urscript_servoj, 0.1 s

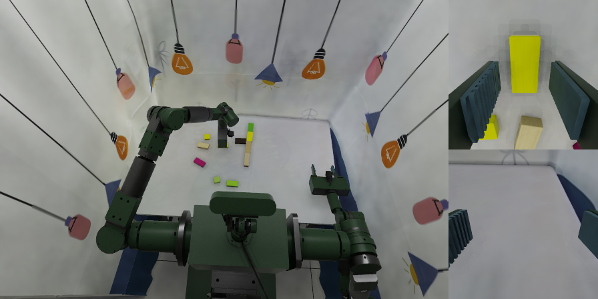R joints 75 -73 -74 -135 22 54 2, 397 -407 57, 93 -1 -37, -1 -100 0, 86. L joints 159 -109 52 64 36 55 33, 528 76 42, 0 0 -100, -100 -4 0, 40. Camera -145 34 1211, 47 2 -88, 5 -100 0
servoj([1.3050, -1.2736, -1.2926, -2.3547, 0.3813, 0.9395, 0.0303]) # right
rq_move(1) # right
servoj([2.7741, -1.9088, 0.9093, 1.1136, 0.6300, 0.9592, 0.5714]) # left
rq_move(135) # left

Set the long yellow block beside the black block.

servoj([2.7986, -1.9158, 0.9222, 1.1097, 0.6385, 0.9408, 0.5627]) # left
rq_move(136) # left
